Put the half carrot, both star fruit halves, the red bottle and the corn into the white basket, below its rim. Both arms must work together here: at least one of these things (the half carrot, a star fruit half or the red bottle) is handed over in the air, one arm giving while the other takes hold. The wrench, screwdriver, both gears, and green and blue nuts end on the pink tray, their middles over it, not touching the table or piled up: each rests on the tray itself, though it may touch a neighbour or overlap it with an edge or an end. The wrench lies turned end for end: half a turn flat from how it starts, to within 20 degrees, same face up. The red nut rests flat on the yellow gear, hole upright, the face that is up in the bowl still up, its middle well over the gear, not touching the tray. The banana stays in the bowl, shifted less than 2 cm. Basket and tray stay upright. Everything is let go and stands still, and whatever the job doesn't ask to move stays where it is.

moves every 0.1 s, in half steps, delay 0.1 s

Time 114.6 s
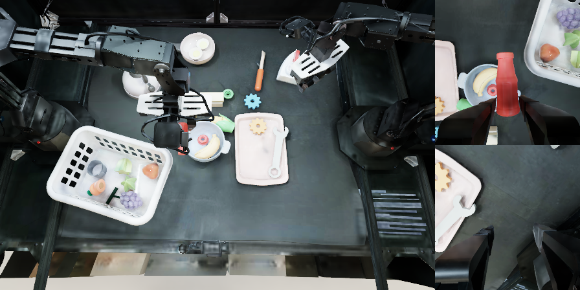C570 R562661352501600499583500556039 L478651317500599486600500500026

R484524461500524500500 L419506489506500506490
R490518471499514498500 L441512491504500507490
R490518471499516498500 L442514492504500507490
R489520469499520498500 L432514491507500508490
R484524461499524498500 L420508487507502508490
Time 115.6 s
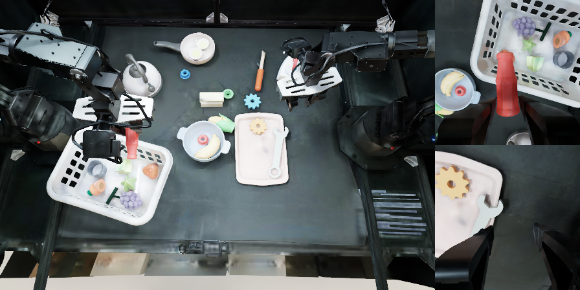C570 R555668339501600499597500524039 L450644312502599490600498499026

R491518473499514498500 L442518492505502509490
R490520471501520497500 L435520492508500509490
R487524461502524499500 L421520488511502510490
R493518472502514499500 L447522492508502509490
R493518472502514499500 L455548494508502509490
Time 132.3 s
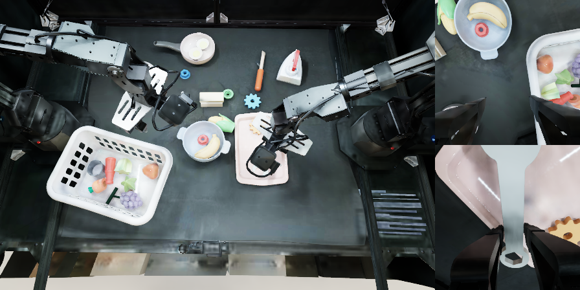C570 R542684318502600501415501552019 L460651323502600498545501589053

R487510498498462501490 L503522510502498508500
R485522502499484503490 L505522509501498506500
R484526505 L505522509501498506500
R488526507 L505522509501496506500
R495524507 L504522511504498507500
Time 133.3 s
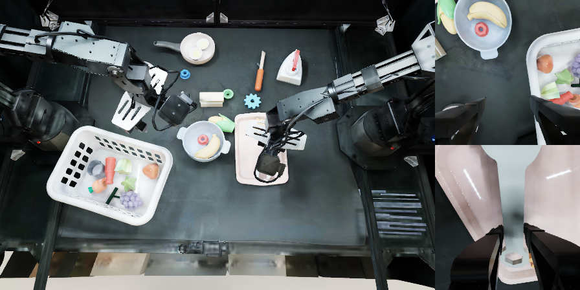C570 R538690319500600501405499531019 L460651323502600498545501589053

R503516498 L504522511504498507500
R503510498 L503522510502498508500
R503506498 L503522510502498508500
R503506498 L503522510502498508500
R503506498 L504522511503498505500
R504506500 L504522511503498505500
R504504500 L505522509501496506500
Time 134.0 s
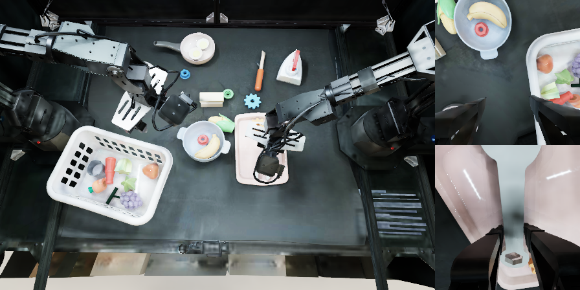C570 R538692319500600501405499531019 L460651323502600498545501589053

R503504498 L503522510502498508500
R503504498 L503522510502498508500
R503504498 L503522510502498508500
R503504498 L504522511504498507500
R503504498 L504522511503498505500
R503504498 L505522509501498506500
R502504499 L503522510501498506500
R502502499 L503522510502498508500
L504522511504498507500
L504522511504498507500
L503522510502498508500
L503522510501498506500
L505522509501498506500
L504522511503498505500
L504522511504498507500
L503522510502498508500
L503522510502498508500
L503522510502498508500
L504522511503498505500
R501500497499500498514 L504522511503498505500
R499500498499500498509 L505522509501496506500
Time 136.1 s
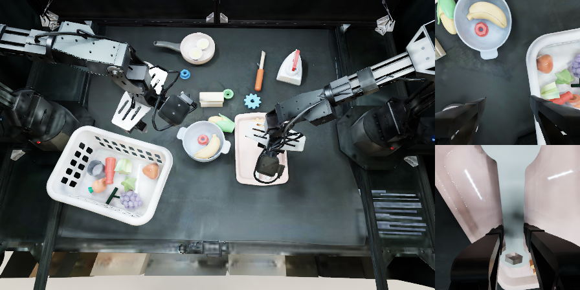C570 R539693319500600500405500531019 L460651323502600498545501589053

R499500498500500500507 L503522510502498508500
R497498499 L503522510502498508500
R497496499 L503522510502498508500
R497496499 L504522511503498505500
R497466499 L531526521498492508500
R497436499 L559528533493486509500
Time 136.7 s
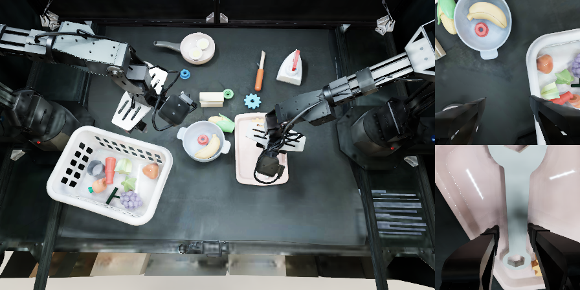C570 R539693319502600500405502531028 L461651323502600498545501589053

R493438500 L554528533493486509500
R511452487500500504535 L558528536493486509500
R530462476499500505535 L566528533492486510500
R547462465499498503522 L577530541489484509500
R538476473 L553530531492488510500
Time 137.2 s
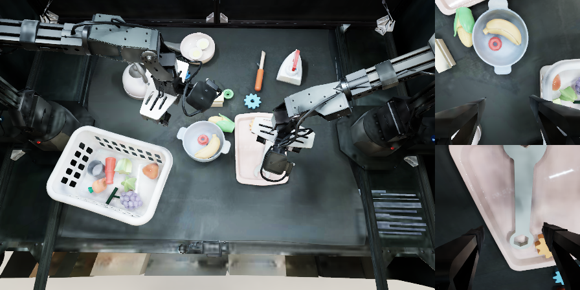C570 R543683317501600500405501531060 L473653328501600491536508593053

R535488477 L554530533492488510500
R537494480 L564530534490486511500
R542494477 L577530541487482510500
R528494481 L552528534491486508500
R515496489 L551530535492486510500
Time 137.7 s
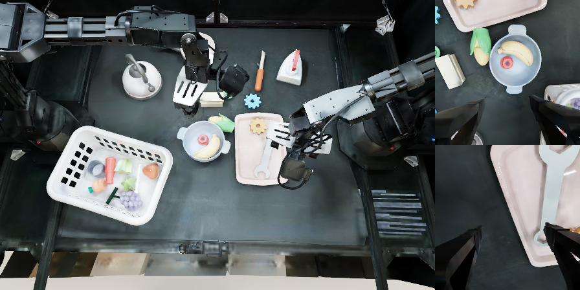C570 R551680313501600500405501530062 L487654333499599483527517595053

R505500497 L562530535492486510500
L574532540490482511500
L551530535492486510500
L548536534492486510500
L559542537489484509500
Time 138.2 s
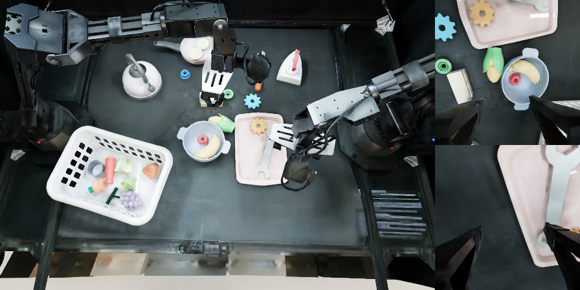C570 R552680312501600500405501530062 L500655338498597476518524595053

L567548539485482511500
L547562533487480513500
L523570524487482513500
L514568515490484511500
L508562514491486508500
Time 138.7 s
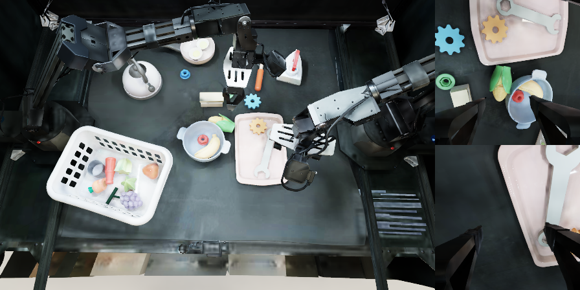C570 R552680312501600500405501530062 L510663342495594467505534594053

L505546513494490506500
L500544512497494506500
L496548509498496508500
L494548506500496507500
L493548504500496507500
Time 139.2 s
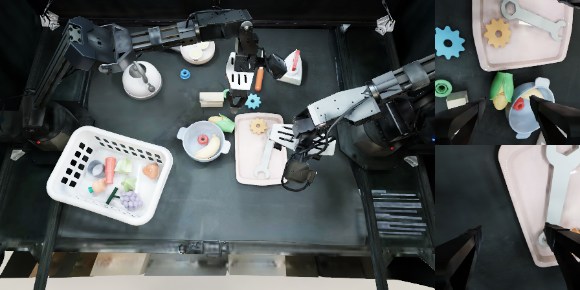C570 R552680312501600500405501530062 L511668342496593464502536593053

L492546502499498505500
L492542502
L493538500
L495528503
L495522503
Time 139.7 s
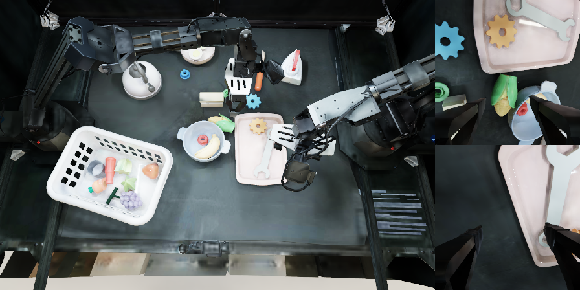C570 R552680312501600500405501530062 L511673342496593463500537593053

L495518503
L495518503
L495518503
L495518503
L495518503
L495518503
L495516503
L497512502
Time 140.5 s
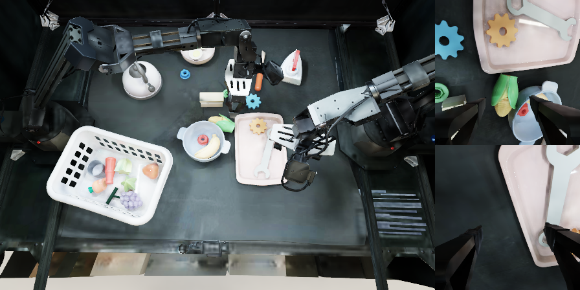C570 R552680312501600500405501530062 L511674341495593463500537593053

L498512501
L498512501
L498510504
L498510504
L498510501
L498510501
L498510504
L498510504
L498510504
L498510501
L498510501
L498508504
L499506503
L498506501
L498506501
L499506503
L499506503
L497526495
L494546490
L495538491
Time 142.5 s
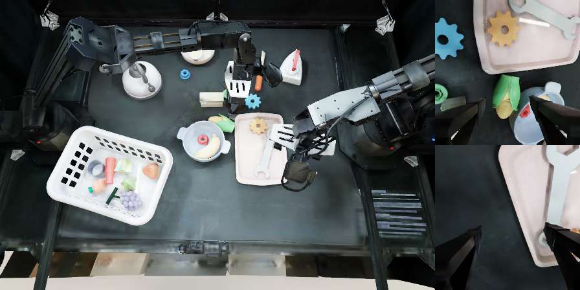C570 R552680312501600500405501530062 L510677341495593463499537593053

L496534486
L497532483
L499530482
L498524485
L499522487
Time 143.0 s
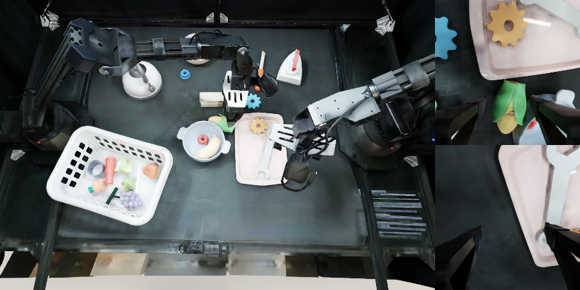C570 R552680312501600500405501530062 L509685339494593463499537593053

L498520489
L498518489
L498518489
L498518489
L498520489
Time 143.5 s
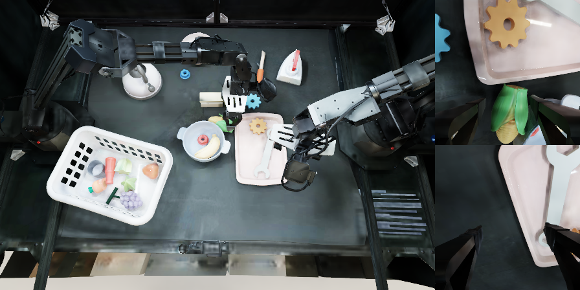C570 R552680312501600500405501530062 L509688338495593463499537593053

L498516492
L499510494
L499508494
L499508494
L499508494
L499506494
L499506494
L499506494
L499506494
L499506494
L499506494
L499506494
L499506494
L499506494
L498504497
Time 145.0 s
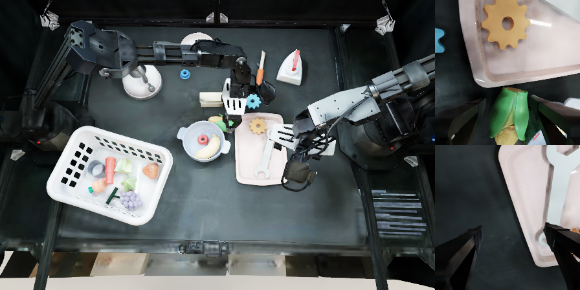C570 R552680312501600500405501530062 L509690337495593463499537593053

hold
hold
hold
hold
L500500500500500500460
L500500500500500500460
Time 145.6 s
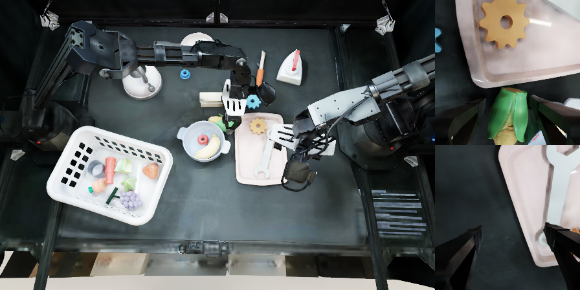C570 R552680312501600500405501530062 L509690336494593463499537593047

L500500500501500502460
L499500503501500502460
L501500502500500500460
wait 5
L501472518
L503444533
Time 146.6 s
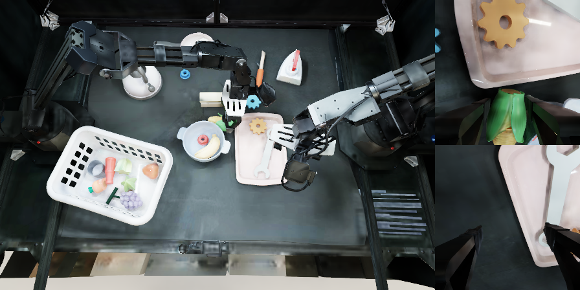C570 R552680312501600500405501530062 L509690336494593463499537593041

L505408532503512494490
L506384529508524486490
L487382510509534481490
L473384493509538476490
L451410476509534481490
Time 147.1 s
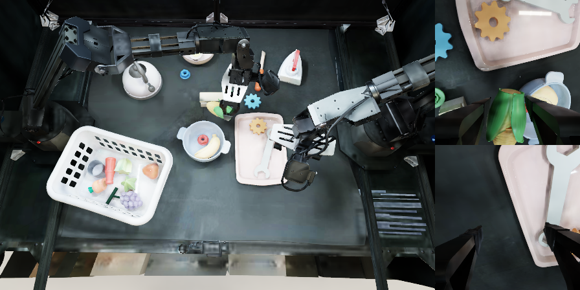C570 R552680312501600500405501530062 L507674340492594466517534592041

L438438462508530486490
L432454459506528487490
L455466471504518491490
L453474475504516491490
L441478470507520491490
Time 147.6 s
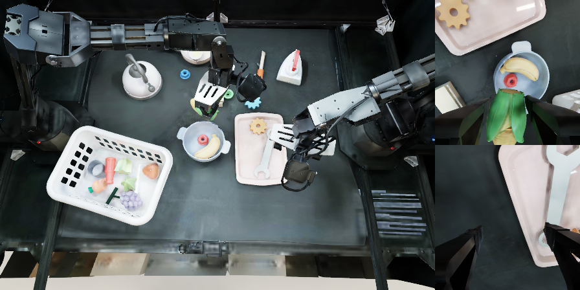C570 R552680312501600500405501530062 L495664334494596472539528588041

L431472462507526489490
L450478469504520491490
L448482470505518493490
L440482468505520493490
L428478461507526491490
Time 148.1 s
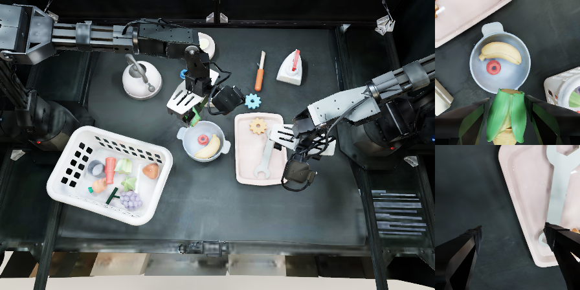C570 R552680312501600500405501530062 L483661328495597476553523581041

L450484469503520494490
L448486470504520495490
L438488469506522494490
L429482463507526491490
L450488469503520494490
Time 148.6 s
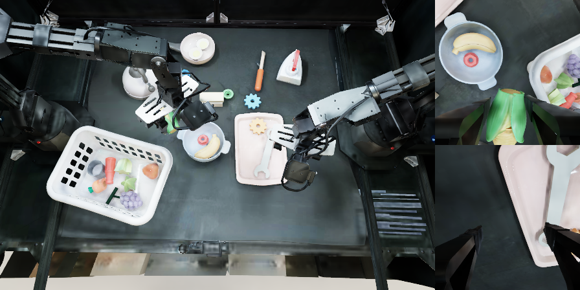C570 R552680312501600500405501530062 L470657321496598480568517571041

L447492473504520495490
L440492473507522496490
L429488463507526496490
L450492469504518495490
L447494473503520498490
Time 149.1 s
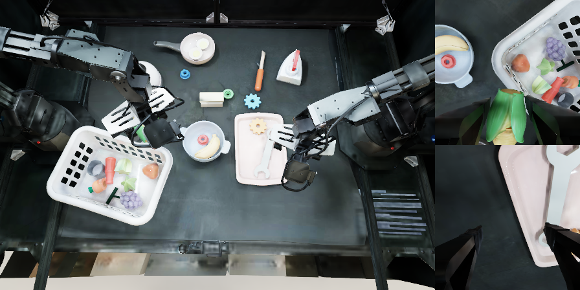C570 R552680312501600500405501530062 L457654313497599484580512559041

L440494473505522497490
L428490464507528496490
L448496470506520499490
L447498473505520501490
L439500471507522500490
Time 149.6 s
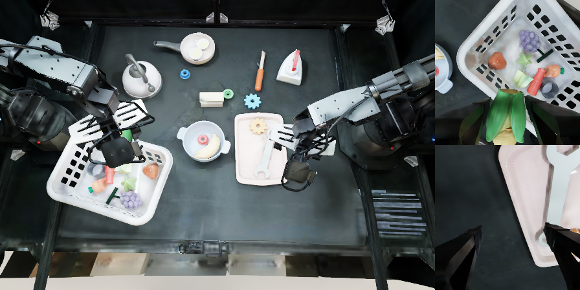C570 R552680312501600500405501530062 L445651307499599488589507545041

L427498462506526499490
L427516462508534498490
L430534467511538498490
L456532480509526499490
L477550488509524499490
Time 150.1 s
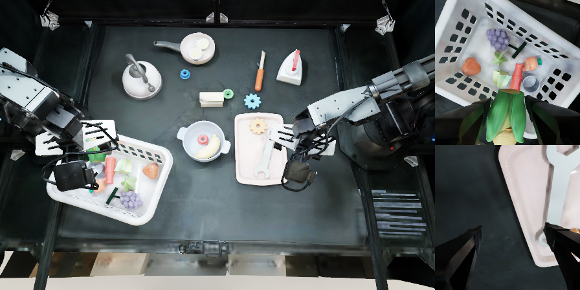C570 R552680312501600500405501530062 L430652300499600493597503522041

L489572497509526499490
L491572496509526499490
L493580500508524502490
L497580502508522502490
L499578503508520502490
